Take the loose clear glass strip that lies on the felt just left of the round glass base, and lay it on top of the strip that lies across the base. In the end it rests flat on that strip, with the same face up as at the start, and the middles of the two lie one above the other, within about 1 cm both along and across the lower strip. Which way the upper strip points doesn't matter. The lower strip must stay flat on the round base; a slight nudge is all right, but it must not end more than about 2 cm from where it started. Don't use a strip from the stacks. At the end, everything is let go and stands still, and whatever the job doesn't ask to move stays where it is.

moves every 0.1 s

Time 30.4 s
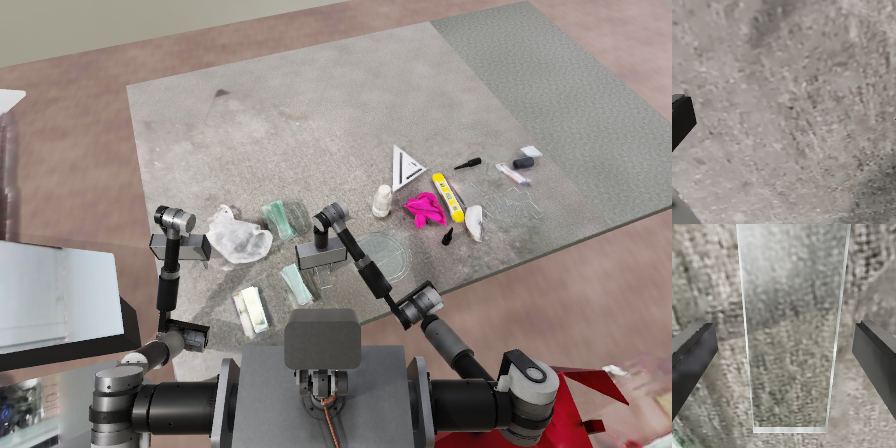C557 R496804401500600501597500525055e557770351 L392795399498600502600502501082e389787342

R500505500499500500492
R501503499499500500493
R500501500500500500481e506500504
R500500500500500500482e505499504
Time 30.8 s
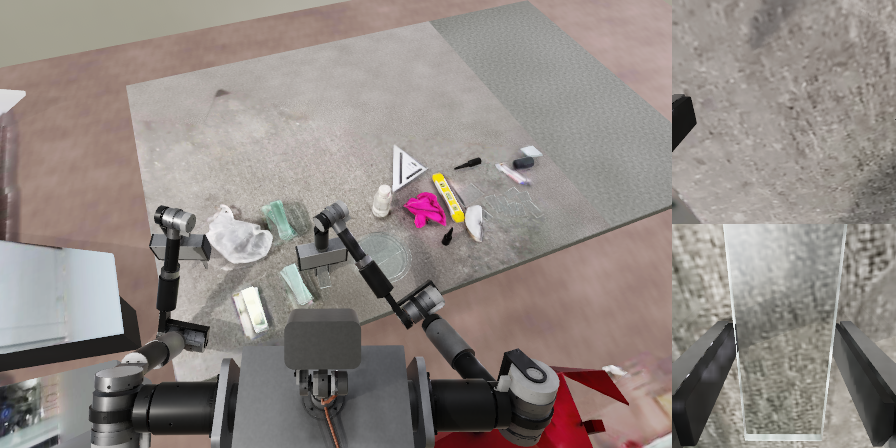C557 R497805401500600500597500525038e558770351 L392795399498600502600502501082e389787342

R501500500501499500493
R500500500500500500493
R500500500500500500493
R500495500
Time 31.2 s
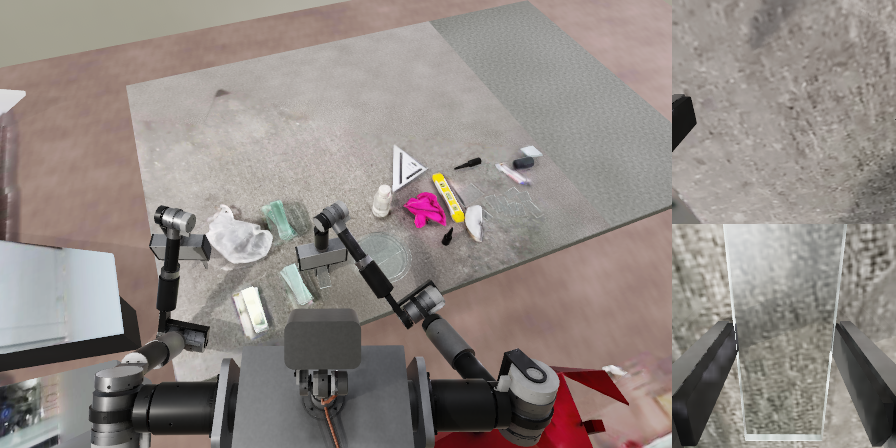C557 R497805401500600500597500526037e558770352 L392795399498600502600502501082e389787342

R500490500
R500480501
R500473501
R506469502
